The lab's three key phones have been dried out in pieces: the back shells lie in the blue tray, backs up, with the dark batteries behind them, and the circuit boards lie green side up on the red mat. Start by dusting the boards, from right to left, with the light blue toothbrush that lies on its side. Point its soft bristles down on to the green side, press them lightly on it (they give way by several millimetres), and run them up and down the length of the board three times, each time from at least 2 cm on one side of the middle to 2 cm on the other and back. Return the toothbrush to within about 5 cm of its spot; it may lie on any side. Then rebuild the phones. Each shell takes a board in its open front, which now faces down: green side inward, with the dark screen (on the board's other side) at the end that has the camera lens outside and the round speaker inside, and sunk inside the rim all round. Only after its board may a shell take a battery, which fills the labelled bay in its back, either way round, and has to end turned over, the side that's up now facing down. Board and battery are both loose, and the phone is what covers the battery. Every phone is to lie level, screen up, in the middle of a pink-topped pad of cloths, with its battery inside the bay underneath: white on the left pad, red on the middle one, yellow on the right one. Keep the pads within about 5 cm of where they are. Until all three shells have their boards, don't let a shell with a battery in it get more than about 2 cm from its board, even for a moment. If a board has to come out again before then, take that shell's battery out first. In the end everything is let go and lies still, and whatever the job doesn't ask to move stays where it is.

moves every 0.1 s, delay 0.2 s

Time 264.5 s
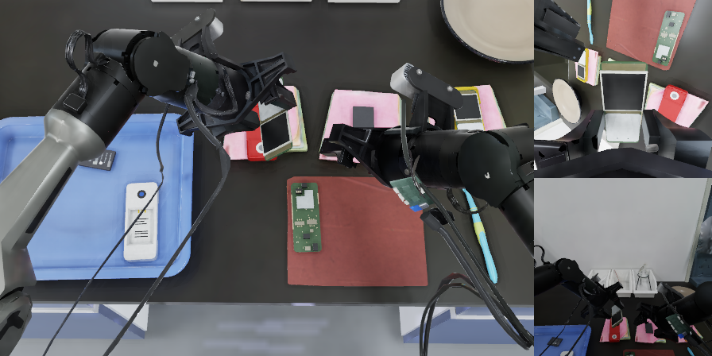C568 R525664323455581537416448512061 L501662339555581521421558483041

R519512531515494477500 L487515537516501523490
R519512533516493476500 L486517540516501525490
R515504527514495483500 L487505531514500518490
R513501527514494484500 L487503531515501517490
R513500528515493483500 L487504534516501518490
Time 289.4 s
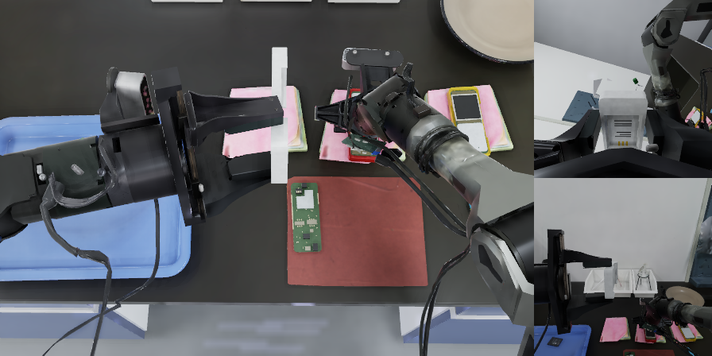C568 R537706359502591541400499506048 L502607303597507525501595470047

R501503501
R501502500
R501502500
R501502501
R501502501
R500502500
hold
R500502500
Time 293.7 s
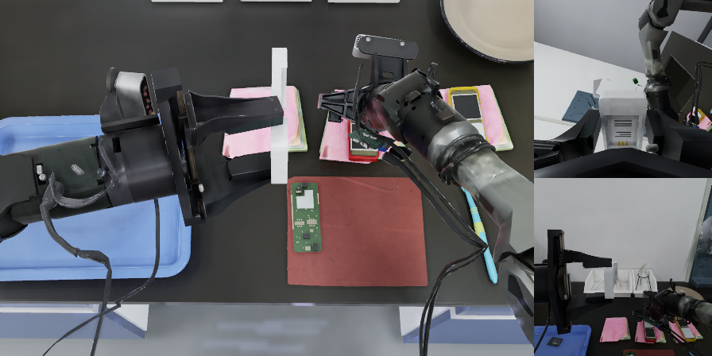C568 R536692356494588547401488510072 L502607303597507525501595470047

R484460480499507525500
R482460481499506525500
R480460481499506525500
R479459481499506526500
R479457482499505526500
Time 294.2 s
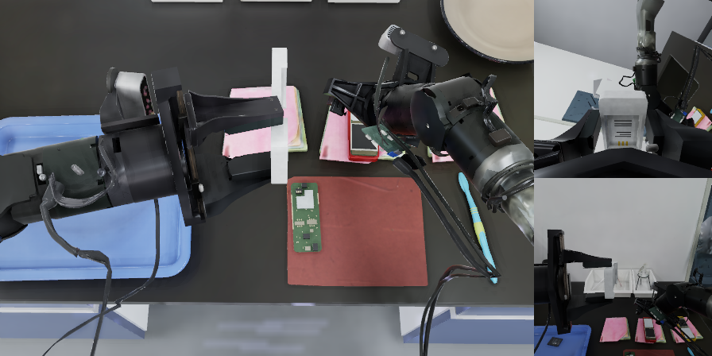C568 R531677346474585546411460522072 L502607303597507525501595470047

R479455482500504527500
R478454482500504527500
R478452481500503528500
R479451481500503528500
R480449481500502528500
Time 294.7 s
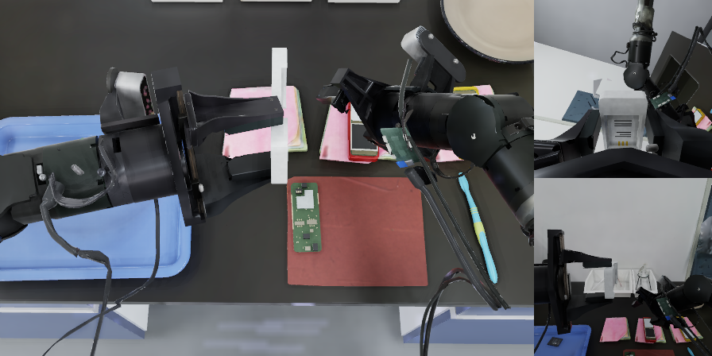C568 R524661337452574546429436529072 L502607303597507525501595470047

R480448480500502529500
R482446479501501529500
R483445479501500529500
R485443478501499529500
R486442478501499530500
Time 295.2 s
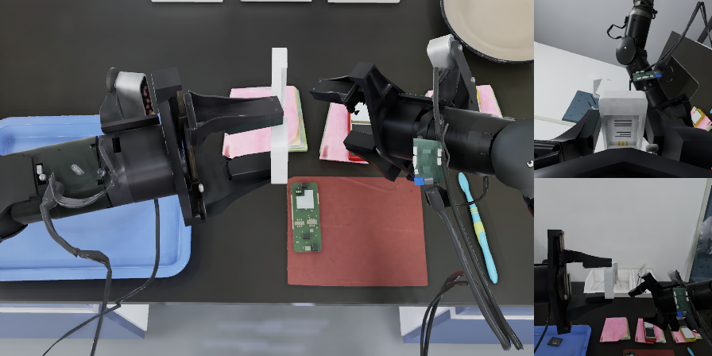C568 R517643327431555548455416530072 L502607303597507525501595470047

R488442476501498530500
R491441476501498530500
R493441475501497530500
R495440474501496530500
R496457484500496522500
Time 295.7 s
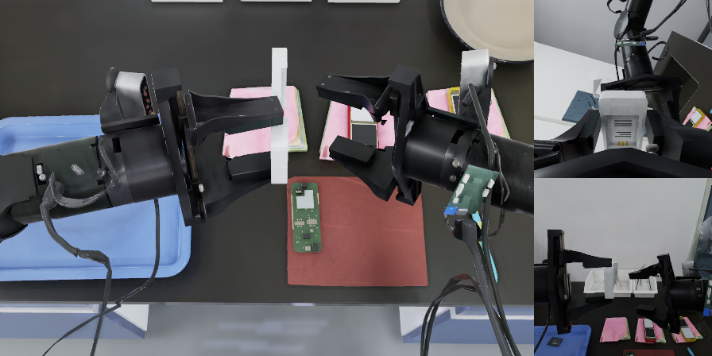C568 R514622315417527548484405526072 L502607303597507525501595470047

R497474495498497515500
R497487504497499509500
R496492507497499507500
R496492507497499507500
R496492507497499507500
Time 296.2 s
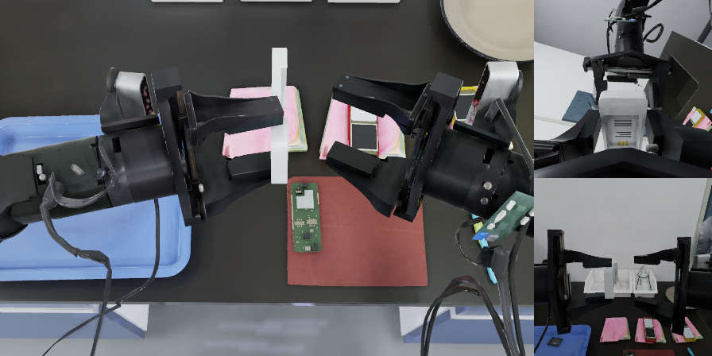C568 R514611308412512547499403523072 L502607303597507525501595470047

R496493507498499506500
R497494506498500505500
R498496504499500503500
R500496502
R500496501
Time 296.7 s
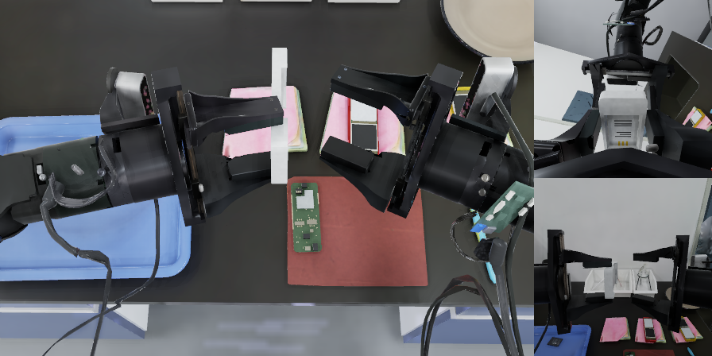C568 R513610309411509546504403525072 L502607303597507525501595470047

R500497501
hold
hold
hold
hold
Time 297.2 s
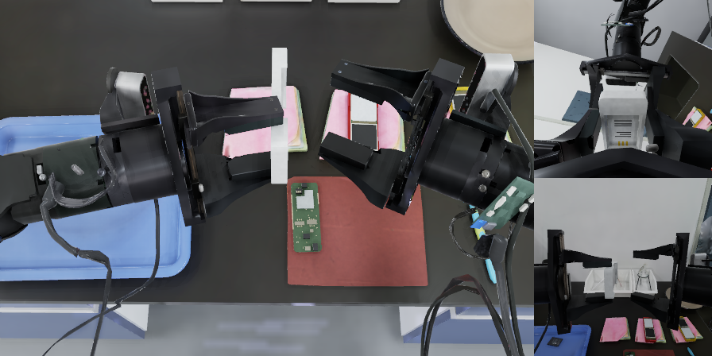C568 R512609310411508546505403525072 L502607303597507525501595470047

R491500499499497500500
R484500499499494500500
R481500499499493500500
R486500498499495500500
R489500497500496500500
R489499497500496500500
R489499497500496500500
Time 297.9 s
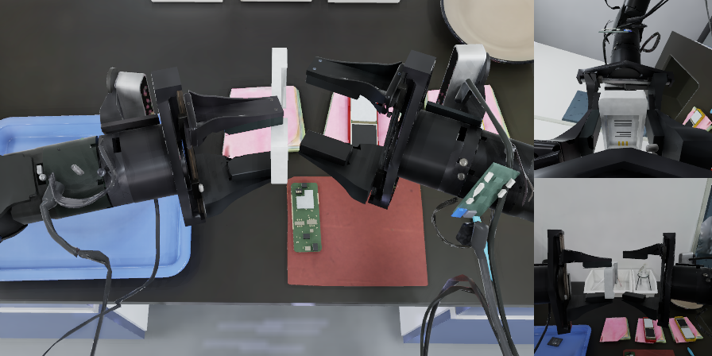C568 R507609310409508541503404527072 L502607303597507525501595470047

R490498497500496500500
R490498496500496500500
R490497496500496500500
R491498495500496500500
R495498495500497500500
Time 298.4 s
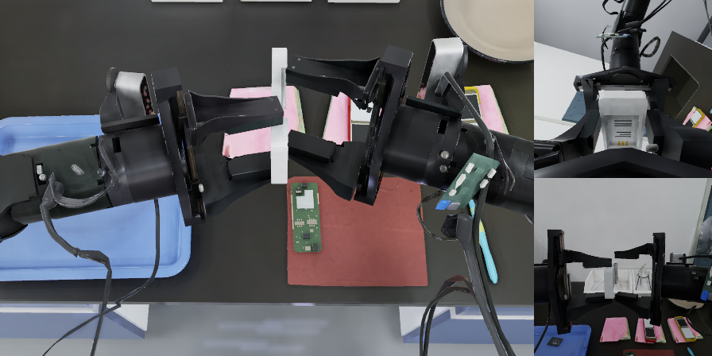C568 R503609311407509537502404528072 L502607303597507525501595470047

R498498495
R499498495
R499498494
R499498494
R499498494
R499498495
R500498495
R500498496
R500499497
R500499498
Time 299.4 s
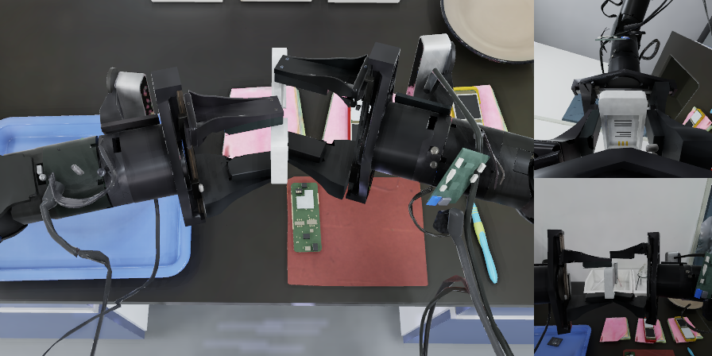C568 R501609311407509535501404529072 L502607303597507525501595470047

R501499499
R501499499
hold
hold
hold
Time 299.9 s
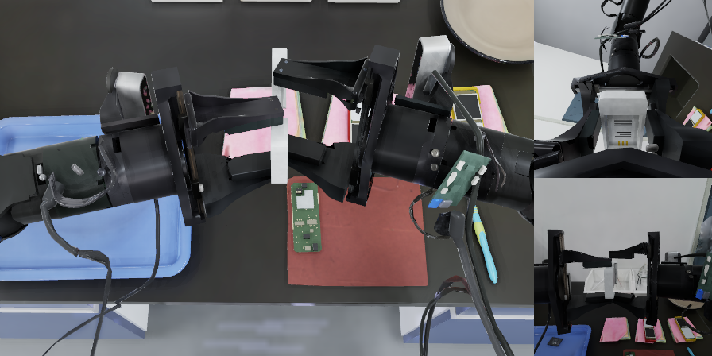C568 R501609310406509534501404529072 L502607303597507525501595470047

R500500501500500500460
R500500501500500500460
R500500501501500500460
R500500501500500500460
R500500501500500500460
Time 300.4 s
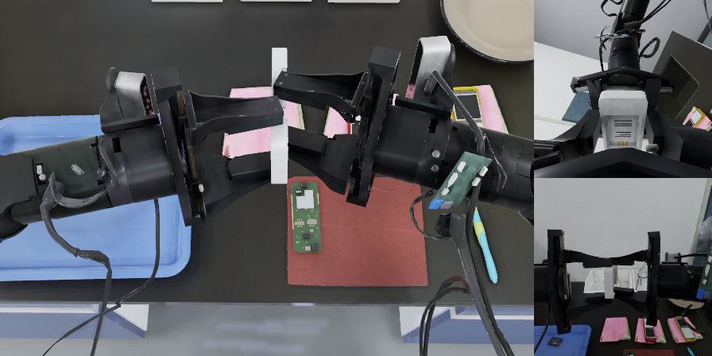C568 R501609309406509533501404528048 L502607303597507525501595470047

R500500501501500500460
hold
hold
hold
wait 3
L500500500499500500525
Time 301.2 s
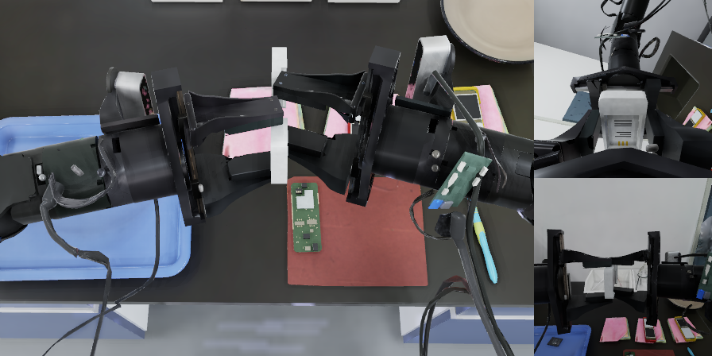C568 R501609309406509533501404528048 L502606303597507525501596471047

L500501500499500500525
L501501500499500500521
hold
hold
hold
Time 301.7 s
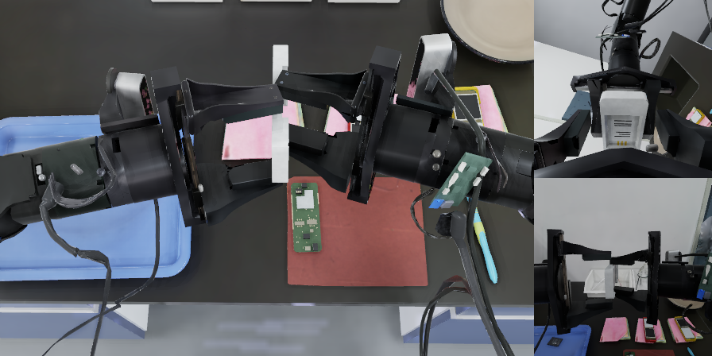C568 R502609310406509534500403526048 L502606303597507525501595470071

hold
L485500502502495500500
L470501504503490500500
L468500504503489500500
R511507504500504496490 L466501507503488500500
